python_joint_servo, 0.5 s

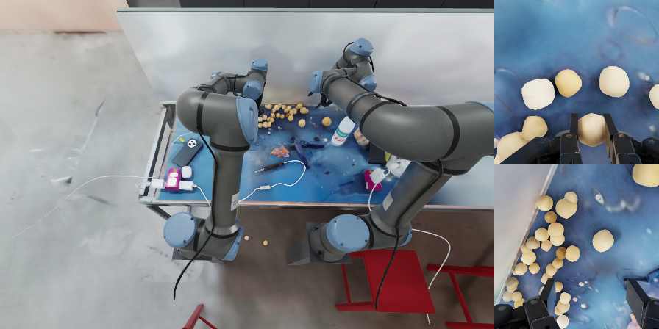R joints -82 -107 -97 -57 106 67, 623 -256 185, 11 29 -95, -84 -48 -24, 67. L joints 259 -129 -80 -70 95 209, 638 45 38, -13 11 -98, 66 75 0, 25. Camera -142 42 952, 47 2 -88, 2 -100 -1
right.servo_j([-1.438, -1.870, -1.690, -0.994, 1.851, 1.171])
right.gripper.move(0.067)
left.servo_j([4.529, -2.252, -1.396, -1.221, 1.658, 3.653])
left.gripper.move(0.025)

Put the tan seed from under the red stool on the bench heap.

right.gripper.move(0.066)
left.servo_j([4.534, -2.262, -1.390, -1.218, 1.657, 3.653])
left.gripper.move(0.065)
